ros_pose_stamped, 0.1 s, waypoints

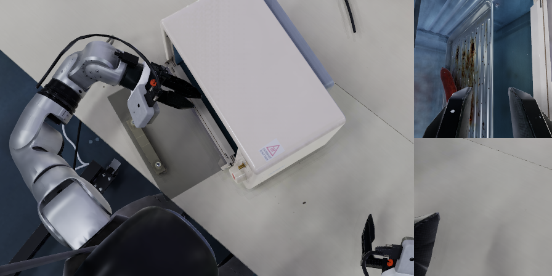R 345 -223 77, 77 53 -36, 58 -82 3, 82. L 261 178 109, 44 -80 -41, -54 13 -83, 25. Camera 69 -39 919, 19 18 -97, 69 -73 0
right_pose: {position: {x: 0.3453, y: -0.2232, z: 0.0773}, orientation: {x: -0.783, y: -0.258, z: -0.543, w: 0.159}}
right_gripper: {position: 0.0818}
left_pose: {position: {x: 0.2611, y: 0.1775, z: 0.1092}, orientation: {x: -0.373, y: 0.753, z: -0.542, w: 0.020}}
left_gripper: {position: 0.0249}

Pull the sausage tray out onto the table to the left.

right_pose: {position: {x: 0.3453, y: -0.2232, z: 0.0774}, orientation: {x: -0.783, y: -0.258, z: -0.543, w: 0.159}}
left_pose: {position: {x: 0.2716, y: 0.1705, z: 0.0960}, orientation: {x: -0.381, y: 0.759, z: -0.528, w: -0.002}}
left_gripper: {position: 0.0250}
